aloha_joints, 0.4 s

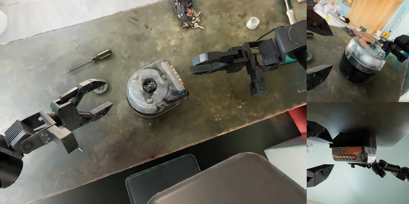R joints -29 -60 29 -78 57 -73 -29, 407 -182 88, 21 98 -4, -1 4 100, 53. L joints -24 77 -41 -117 8 -21 -25, 410 110 82, 35 -85 -39, -64 9 -76, 72. Camera 167 39 653, 28 -10 -96, -33 -95 0
[-0.428, 1.337, -0.715, -2.047, 0.133, -0.369, -0.433, 0.70, -0.508, -1.049, 0.502, -1.361, 0.996, -1.279, -0.505, 0.52]

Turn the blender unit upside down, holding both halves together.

[-0.340, 1.325, -0.712, -1.970, -0.272, -0.602, -0.051, 0.65, -0.508, -1.049, 0.502, -1.361, 0.996, -1.279, -0.505, 0.51]
